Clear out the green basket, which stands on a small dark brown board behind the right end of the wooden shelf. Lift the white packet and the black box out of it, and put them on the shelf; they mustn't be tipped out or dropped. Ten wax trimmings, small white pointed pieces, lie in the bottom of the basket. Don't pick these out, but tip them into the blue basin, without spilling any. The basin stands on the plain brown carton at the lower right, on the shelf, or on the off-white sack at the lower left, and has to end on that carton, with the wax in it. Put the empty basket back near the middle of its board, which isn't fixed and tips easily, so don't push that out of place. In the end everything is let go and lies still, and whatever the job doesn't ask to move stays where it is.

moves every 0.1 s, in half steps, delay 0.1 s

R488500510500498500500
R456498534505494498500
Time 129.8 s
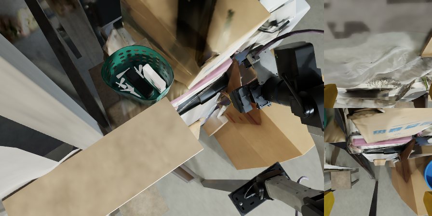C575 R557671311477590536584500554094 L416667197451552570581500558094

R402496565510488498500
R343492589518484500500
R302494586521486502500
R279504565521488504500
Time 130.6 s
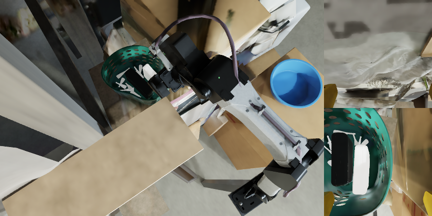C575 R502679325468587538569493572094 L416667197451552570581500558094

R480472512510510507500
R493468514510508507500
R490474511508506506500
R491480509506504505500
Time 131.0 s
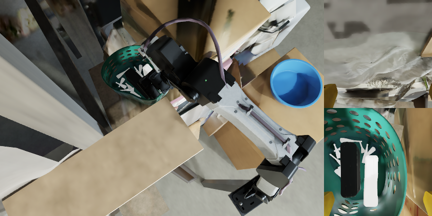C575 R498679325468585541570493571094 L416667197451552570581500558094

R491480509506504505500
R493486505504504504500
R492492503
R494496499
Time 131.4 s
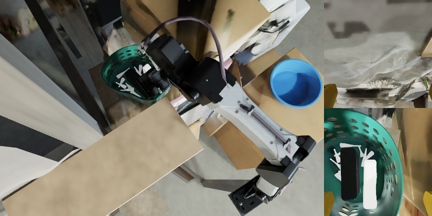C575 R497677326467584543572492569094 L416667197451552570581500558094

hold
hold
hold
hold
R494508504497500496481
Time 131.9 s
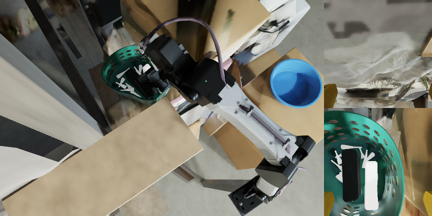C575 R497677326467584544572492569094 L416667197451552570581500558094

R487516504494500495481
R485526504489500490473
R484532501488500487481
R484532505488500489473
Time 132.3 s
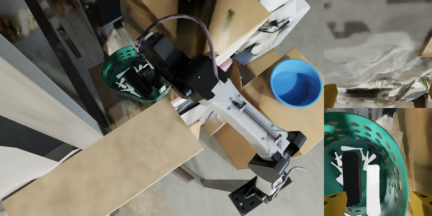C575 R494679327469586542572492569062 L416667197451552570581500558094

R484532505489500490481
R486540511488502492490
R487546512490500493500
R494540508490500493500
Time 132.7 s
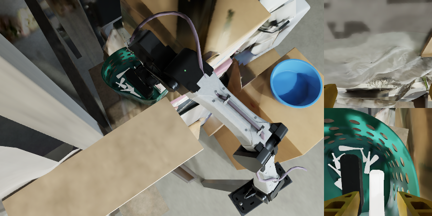C575 R491684329474589538572492569038 L416667197451552570581500558094

R497534505492500494500
R499528506493500496500
R502526505493500496500
R501524507493500496500
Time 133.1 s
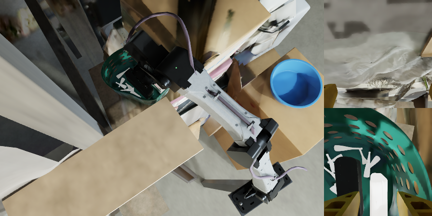C575 R489689330476590536572492569038 L416667197451552570581500558094

R501522507494500499500
R504522506492500498500
R504522504493500496500
R504526506493500496500
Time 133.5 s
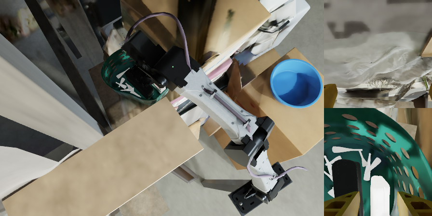C575 R488691331477591535572492569038 L416667197451552570581500558094

R504524504492500498500
R507516504492500498500
R506510501494500499500
R507510499494500499500
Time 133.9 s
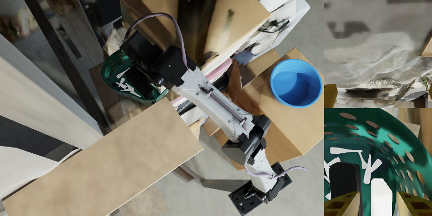C575 R487693332478591534572491569038 L416667197451552570581500558094

R510510498494500499500
R510510498494500499500
R510510498494500499500
R509508500
R507508499
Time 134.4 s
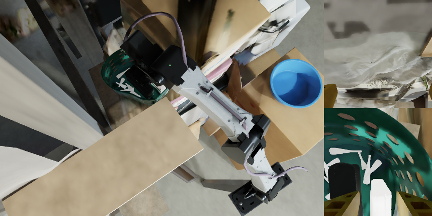C575 R488694332478592533572492569038 L416667197451552570581500558094

R503506499
R503506499
R503504499
R503504499
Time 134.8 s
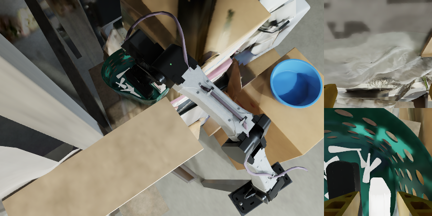C575 R488694332478592532572493569038 L416667197451552570581500558094

hold
hold
R503504504501500498494
R502508505501500498494
R499510506500500500491
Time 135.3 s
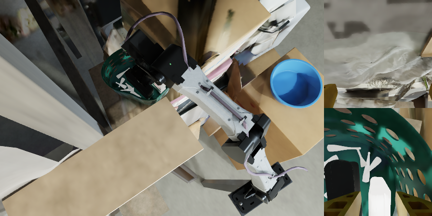C575 R488695332478592531572493569034 L416667197451552570581500558094

R496508507502498501493
R495502506
R494498504
R495496502502498501494
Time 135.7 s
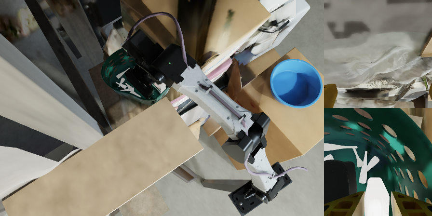C575 R489697333479593531572493569026 L416667197451552570581500558094

R495496502502498501494
R494494504504498502488
R494494504504498502488
R495494502504498502489
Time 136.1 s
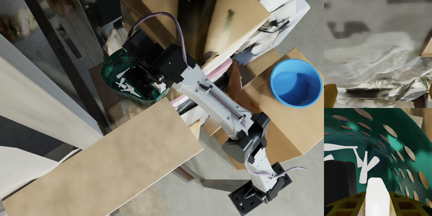C575 R489697333479593531572493569019 L416667197451552570581500558094

R495494502502498501490
R495496502502500501494
R495494502502500501494
R489466504505500516494
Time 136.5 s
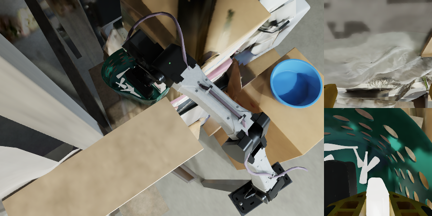C575 R489697333479593531572493569018 L416667197451552570581500558094

R484438505508500529504
R488402501513498536500
R502370492515498537500
R509336487524500541500
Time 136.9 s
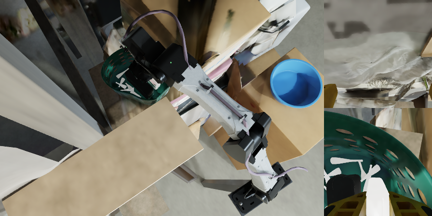C575 R485693335470589535572497570018 L416667197451552570581500558094

R510320485528500541500
R515332483528500539500
R515352483524500532500
R514394485517500524500
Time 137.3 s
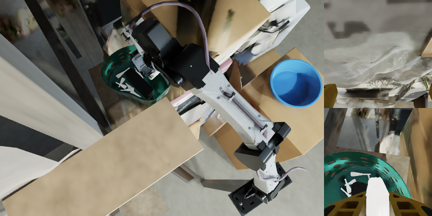C575 R485673335456577545572500570018 L416667197451552570581500558094

R512426486510500516500
R512446486507500513500
R511452488505500512500
R512454486504500511500
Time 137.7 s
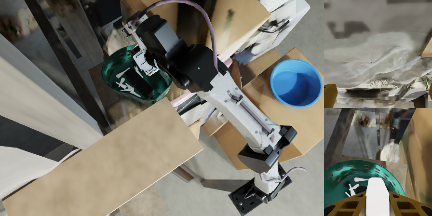C575 R485667335452574548571501570018 L416667197451552570581500558094

R513454487504500509500
R513458488504500509500
R509468491504502506500
R504484496
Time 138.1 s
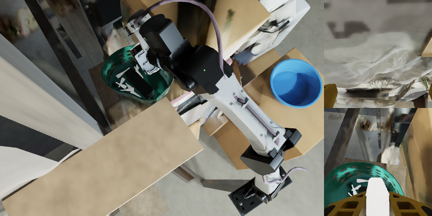C575 R486662334450571549571502570018 L416667197451552570581500558094

hold
R499506502
R499506502
R499506502
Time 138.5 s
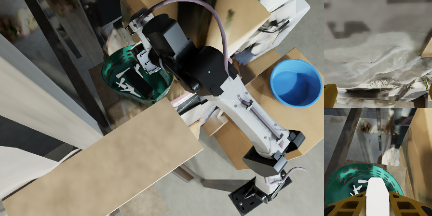C575 R486660333449570550571502570018 L416667197451552570581500558094

R499506502
R497506501
R497506501
R497506501
R497506501
R497506501
R499464479505496507508
R500420460514492516500
R505384433518490522500
R509352406524486528500
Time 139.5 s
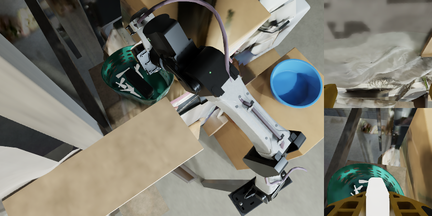C575 R486658332447568551571503570018 L416667197451552570581500558094

R510376422520488523500
R515386418518490522500
R515402413515488519500
R509406393513484518500
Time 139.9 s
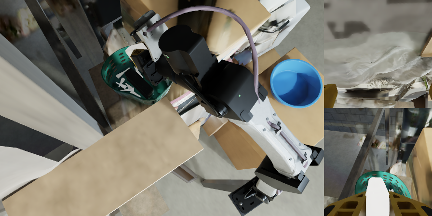C575 R487639320436556553566504575018 L416667197451552570581500558094

R517400381514484521500
R524408391514486521500
R526422403512490517500
R524444416508492511500
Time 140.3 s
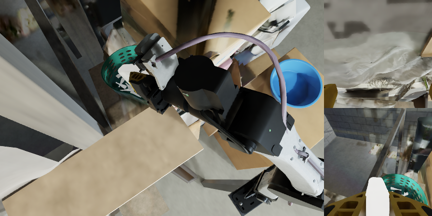C575 R488625301425545548556505583018 L416667197451552570581500558094

R512474445504496504500
R510482445504494502500
R515480434505492503500
R520472416504488504500
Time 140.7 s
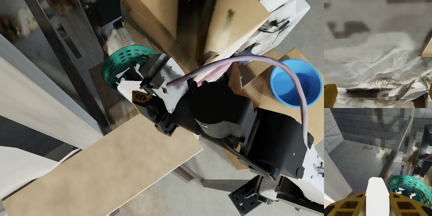C575 R489620290421542544551505586018 L416667197451552570581500558094

R523474436504492504500
R520486438502492501500
R512494432503490499500
R510496418501486498500
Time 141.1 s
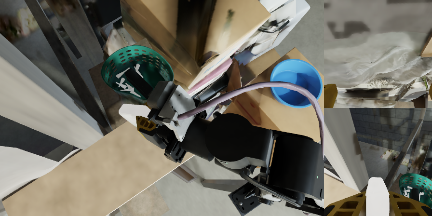C575 R490617277417541538544504590018 L416667197451552570581500558094

R515492440502490501500
R513500444501492498500
R507508437501490494500
R502516434500488491500
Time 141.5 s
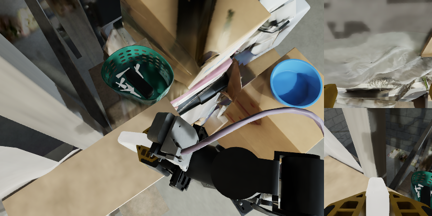C575 R491616265414542530535504594018 L416667197451552570581500558094

R499522453500492491500
R497530470498498490500
R496540487497500487500
R493546496496502485500
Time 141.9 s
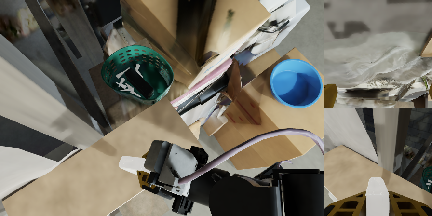C575 R491619256415546524529504596018 L416667197451552570581500558094

R486540506499502488500
R478534509499502493500
R468534511499500493500
R464530513
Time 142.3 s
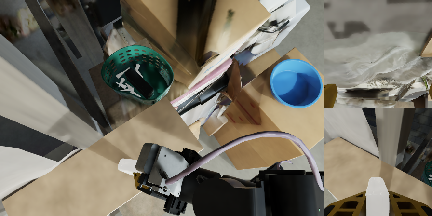C575 R489624256417550524529503596018 L416667197451552570581500558094

R470526512
R465534507499500493500
R465538507500498491500
R465538507501498494500
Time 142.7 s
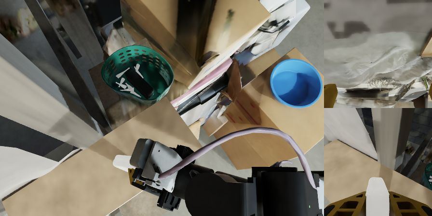C575 R486625258417550524530504595018 L416667197451552570581500558094

R470538507500498491500
R475540505501498489500
R475542505501498489500
R472544506501498489500
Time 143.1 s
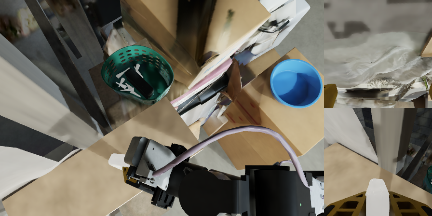C575 R484625259416548524530505595018 L416667197451552570581500558094

R475544505500498487500
R480544504500498487500
R482538504500498487514
R482534504500498487505
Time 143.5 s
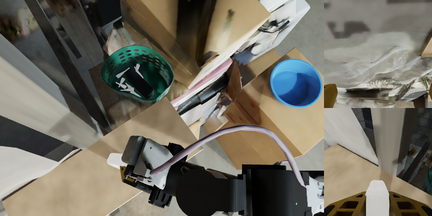C575 R483625259415548524530505595021 L416667197451552570581500558094

R482534504502498487508
R483522503502498492505
R490516502503498495500
R492514503503498495500
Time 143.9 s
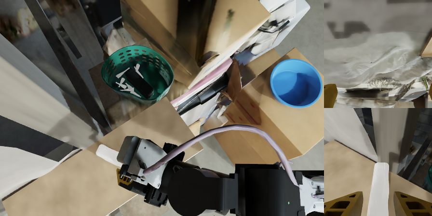C575 R482627259417551524530505595031 L416667197451552570581500558094

R492516503501498494500
R490516502501498494500
R490516502501498494500
R493510501
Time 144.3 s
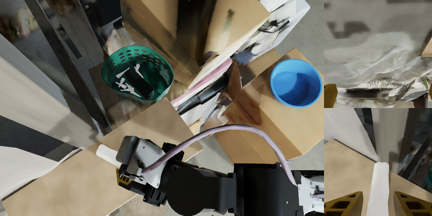C575 R481628259418551524530504595031 L416667197451552570581500558094

R499504502
R502498501
R502498501
hold
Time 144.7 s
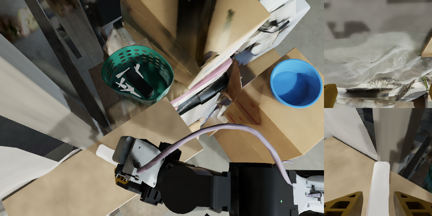C575 R481629259418553523530503595031 L416667197451552570581500558094

hold
R508472497502500510500
R515446496502500519500
R523436512495500522506
R528436525491500522506
R527464549486504515508
R523492561483504507505
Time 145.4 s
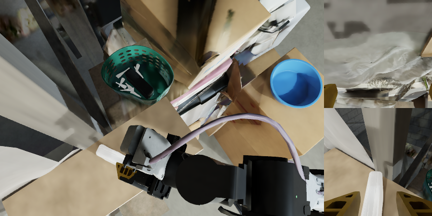C575 R483622263415546524531507595038 L416667197451552570581500558094

R516510553482502500500
R513522549481502497505
R508532551480502495505
R503540560481504493500
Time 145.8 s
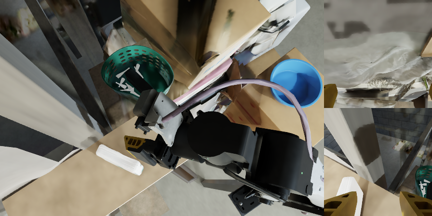C575 R487623276416547526536514592045 L416667197451552570581500558094

R497540541485502490500
R492550543484500487500
R493554550483502489500
R498552566483504489500
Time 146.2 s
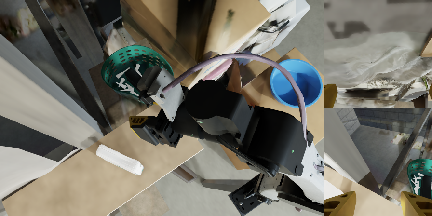C575 R488628285419553525540519590046 L416667197451552570581500558094

R498542544487502491500
R492548543487500491500
R494546548488500492500
R500554563487502491500
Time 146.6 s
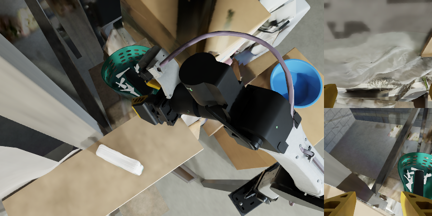C575 R489634295423558525545523586046 L416667197451552570581500558094

R494550546489500490500
R492556543488498489500
R494560546488498489500
R499564560488502489500
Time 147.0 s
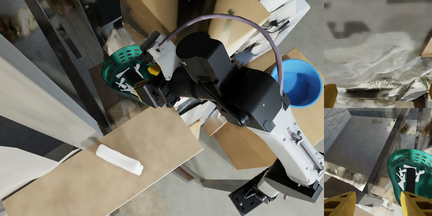C575 R490641305426563524549526584046 L416667197451552570581500558094

R495554545489500490500
R494562539491498487500
R493568541492498485500
R495572549493500483500
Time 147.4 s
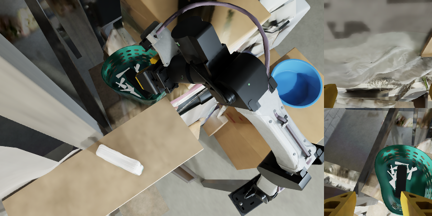C575 R490649314430568523552527581046 L416667197451552570581500558094

R494584546496500478500
R492588538499500475500
R495576529504500475500
R494574521505500476500
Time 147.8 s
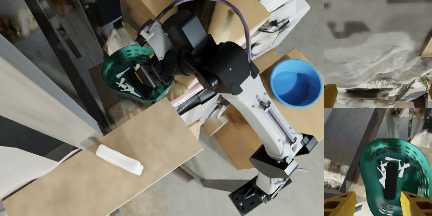C575 R490660320437575520554524581046 L416667197451552570581500558094

R489570517507500477500
R488568514506500479500
R487560509505500480500
R485550504503498486500
